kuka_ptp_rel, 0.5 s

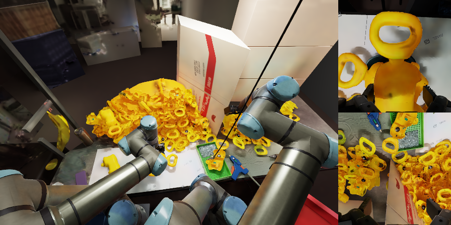R joints 45 -127 110 -96 -71 -40, 376 -301 424, 49 -1 -87, 0 100 -1, 88. L joints 47 -111 134 -112 -89 -48, 316 137 141, 0 4 -100, -10 99 4, 80. Camera -91 29 943, 69 0 -73, -2 -100 -2

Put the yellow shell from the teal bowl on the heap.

L: PTP_REL {A1 5.14, A2 7.98, A3 -21.46, A4 8.98, A5 1.02, A6 16.58}
L: GRIP(40.3)
